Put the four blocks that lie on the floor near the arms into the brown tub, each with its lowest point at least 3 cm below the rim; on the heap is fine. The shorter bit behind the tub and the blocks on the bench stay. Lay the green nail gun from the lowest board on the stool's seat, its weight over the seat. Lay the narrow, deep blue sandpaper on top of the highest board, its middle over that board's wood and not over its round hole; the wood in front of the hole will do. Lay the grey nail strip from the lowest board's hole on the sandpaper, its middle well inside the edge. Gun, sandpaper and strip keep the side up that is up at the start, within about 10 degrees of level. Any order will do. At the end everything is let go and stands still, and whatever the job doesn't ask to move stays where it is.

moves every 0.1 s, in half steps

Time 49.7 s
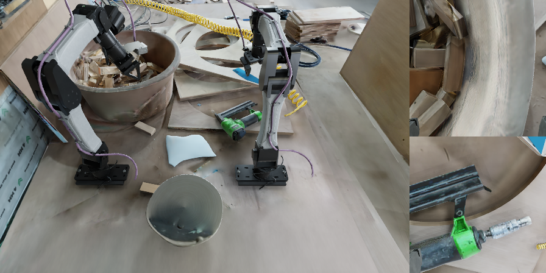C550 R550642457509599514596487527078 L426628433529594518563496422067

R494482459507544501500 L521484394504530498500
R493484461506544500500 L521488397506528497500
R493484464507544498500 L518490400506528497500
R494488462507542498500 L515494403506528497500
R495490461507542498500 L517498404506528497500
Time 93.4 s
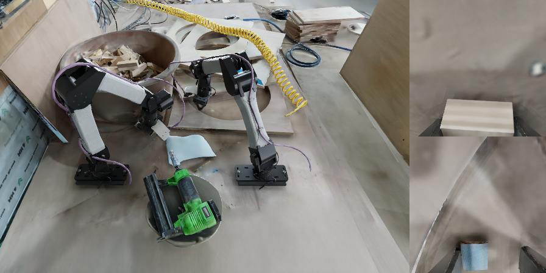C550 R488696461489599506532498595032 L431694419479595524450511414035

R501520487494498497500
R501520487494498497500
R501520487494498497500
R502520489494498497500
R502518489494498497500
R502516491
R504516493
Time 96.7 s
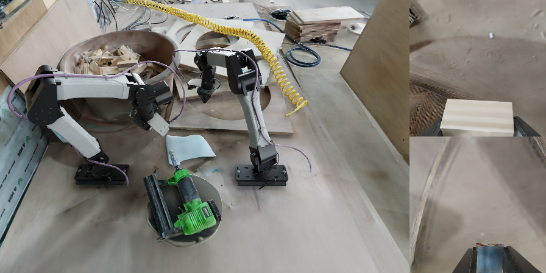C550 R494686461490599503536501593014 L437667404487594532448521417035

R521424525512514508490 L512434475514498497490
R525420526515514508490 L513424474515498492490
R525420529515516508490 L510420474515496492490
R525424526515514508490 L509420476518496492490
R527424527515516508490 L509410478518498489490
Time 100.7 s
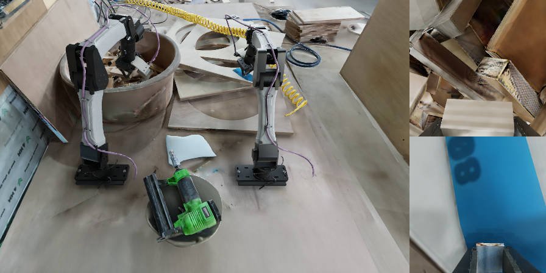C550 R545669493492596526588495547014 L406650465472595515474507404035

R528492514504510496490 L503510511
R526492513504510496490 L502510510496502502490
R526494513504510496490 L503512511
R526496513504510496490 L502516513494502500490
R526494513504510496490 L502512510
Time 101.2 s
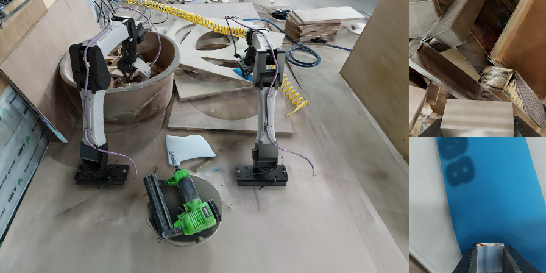C550 R545671493493597525589495546014 L406653467471595512474504404035

R523494513504508496490 L502504507
R523494513504508496490 L503498506
R523494510503508497490 L504496504
R523492510503508497490 L504496504
R523494510503508497490 L504496504
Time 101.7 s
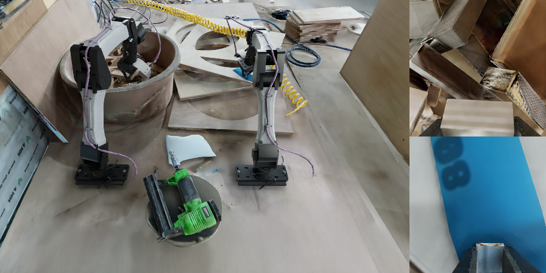C550 R546671494493596525589495545014 L406653467471595512474504404035

R520494508503508497490 L503498503
R516494504503506497490
R509494502
R503494503
R500494503
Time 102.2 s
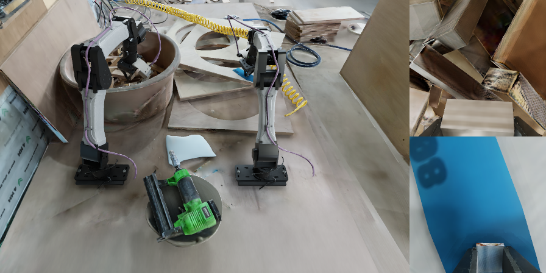C550 R548671494495596526590494542014 L406653467472595511473504404035

R500494503
R500494503
R499494501
R499494501
R497494500
R497496500
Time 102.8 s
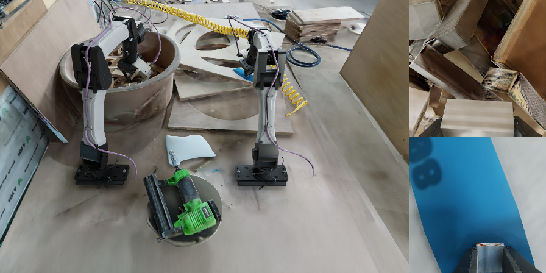C550 R549671495496596526591493542014 L406653467472595511473504404035

R497496500
R496496499
R497496497
R499496499
R499496499
R499496499
R499496499
R499496499
R499496499
R499496499500500500520 L501500501500500500520
R499496499500500500520 L501500501500500500520
R499496499500500500517 L501500501500500500518
hold
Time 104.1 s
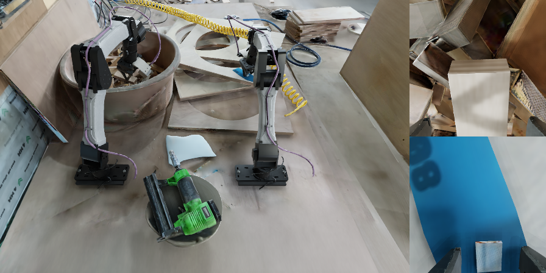C550 R549671495496596527591492542033 L407653468472595512473504404053

L499504499
hold
R500474497506500500500 L500476494506500500500
R500448497511500499500 L498448490514500497500
R501426499516500501500 L496412483524500495500
R500412503521500500500 L495378476534500493500
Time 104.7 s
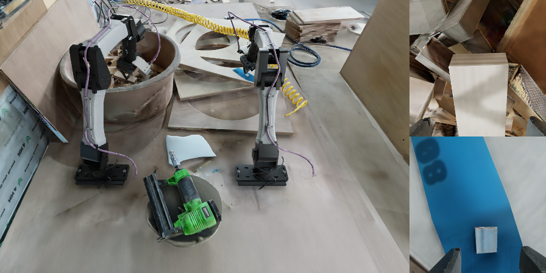C550 R549664494496595531591491541033 L406649467473595515473508404053

R500422497518500501500 L493368466536500493500
R500432492516500501500 L492378458534500493500
R499448480513500501500 L491402451529500494500
R499458472511500499500 L489424444524500495500
R500462470513500501500 L490434445522500496500
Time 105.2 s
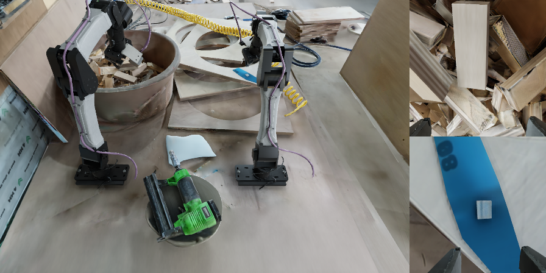C550 R549652489496592538591488541033 L404630458476592531474525407053

R500458476516500501500 L492434452525500496500
R501460484516500501500 L496442463522502496500
R499464489516500501500 L499450469521502498500
R500480500510500501500 L501466484515500498500
R499492507507500501500 L502480491513500498500
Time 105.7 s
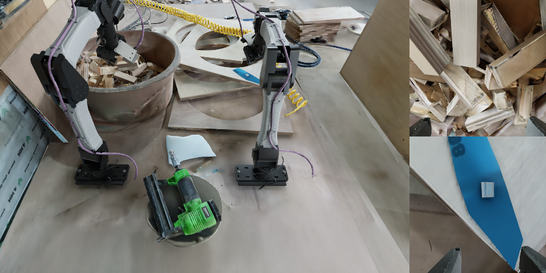C550 R549645483496590543591485540033 L403622451478590538474532409053

R501498514507500501500 L501484499511500499500
R501502514 L501486499511500499500
R501502514 L501482501511500499500
R499498513 L501480499511500499500
R501496511 L500480500511500499500
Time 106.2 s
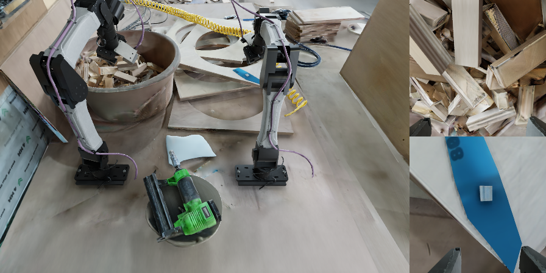C550 R549645484496589544591485540033 L404621451479589540473534410053

R499496507 L500488500508500500500
R500498503 L499496501
L500502503
L502504504
L500504503
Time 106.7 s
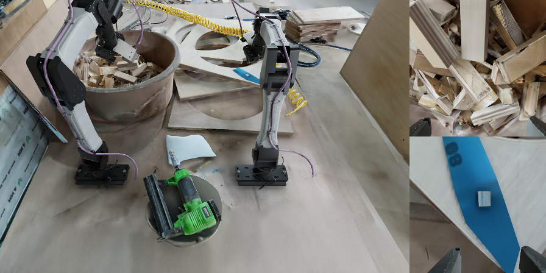C550 R548645485495589546591484539033 L403620451479588543473538411053

L501504501
L501504501
L500504500
L500504500
L500504500
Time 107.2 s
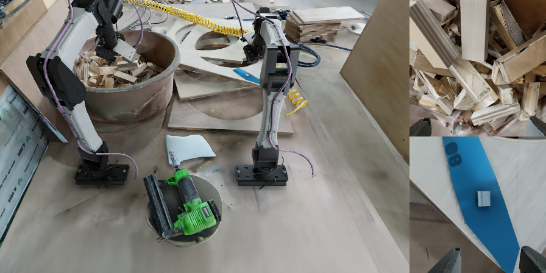C550 R548644485495589546591484539033 L403620451479588543473538411053

hold
hold
L500504500
hold
hold
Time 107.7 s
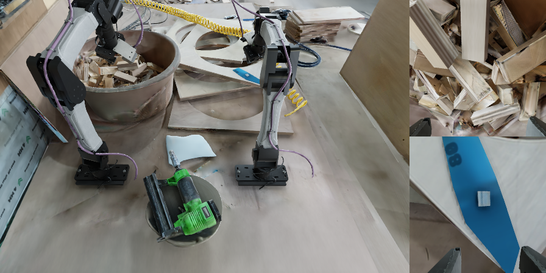C550 R548644485495589546591484539033 L403620451479588543473538411053

hold
hold
hold
hold
hold
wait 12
done
